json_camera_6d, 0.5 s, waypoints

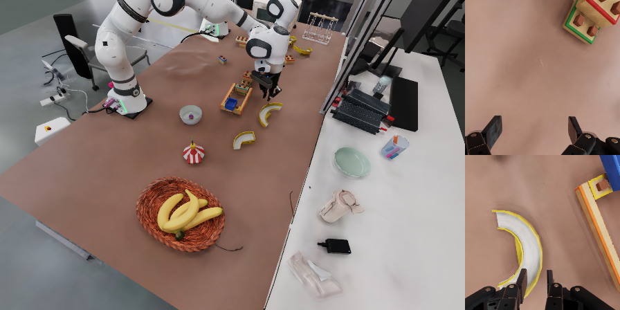R 188 -315 1152, -6 57 82, -72 -60 36, 28. L 214 -692 1476, -42 53 74, -90 -13 -41, 82. Camera 851, 7 -59 -81
{"right": {"position": [0.188, -0.315, 1.152], "rotation": [-0.696, 0.566, -0.443, -0.716, -0.596, 0.363], "gripper": 0.028}, "left": {"position": [0.214, -0.692, 1.476], "rotation": [0.121, 0.836, -0.536, -0.901, -0.133, -0.412], "gripper": 0.082}}

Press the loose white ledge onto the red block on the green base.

{"right": {"position": [0.188, -0.312, 1.157], "rotation": [-0.719, 0.534, -0.445, -0.692, -0.611, 0.385], "gripper": 0.027}, "left": {"position": [0.246, -0.777, 1.546], "rotation": [0.271, 0.963, -0.016, -0.860, 0.234, -0.452], "gripper": 0.082}}
